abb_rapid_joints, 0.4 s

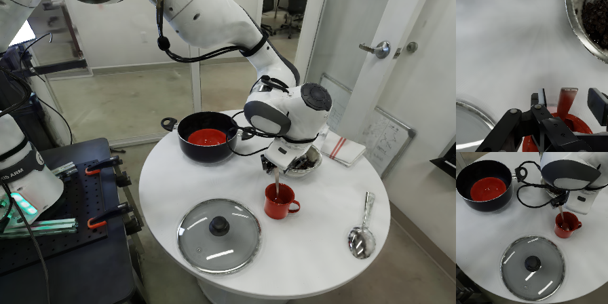R joints -9 49 -11 -94 41 136 63, 660 -155 114, 13 32 -94, 94 -35 0, 49. Camera 259 -576 649, 36 68 -64, 90 -44 3
MoveAbsJ [-8.9,49.2,-10.9,-93.5,41.1,136.2,63.1], vmax, fine, tool0;
g_MoveTo 49.2;

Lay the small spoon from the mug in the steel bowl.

MoveAbsJ [-8.8,49.0,-11.0,-93.5,40.9,135.5,63.4], vmax, fine, tool0;
g_MoveTo 5.7;
